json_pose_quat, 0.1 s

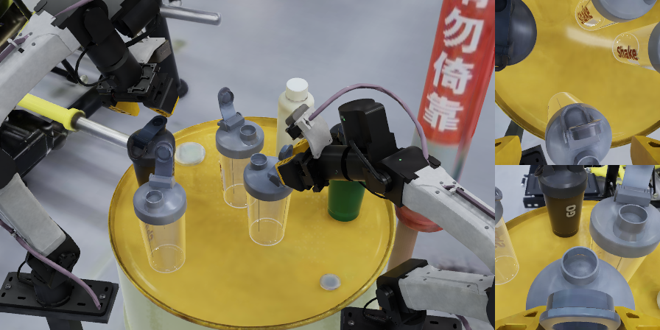R 174 -87 225, 42 79 -45, 89 -45 4, 32. L 181 148 310, 24 -30 -92, -25 -94 24, 59. Camera -702 -127 1043, 72 9 -69, 12 -99 0
{"right": {"position": [0.174, -0.087, 0.225], "rotation": [0.262, -0.720, -0.453, -0.456], "gripper": 0.032}, "left": {"position": [0.181, 0.148, 0.310], "rotation": [0.140, 0.975, -0.108, 0.138], "gripper": 0.059}}

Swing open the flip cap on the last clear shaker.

{"right": {"position": [0.169, -0.093, 0.205], "rotation": [0.306, -0.694, -0.431, -0.489], "gripper": 0.026}, "left": {"rotation": [0.140, 0.974, -0.108, 0.139], "gripper": 0.060}}
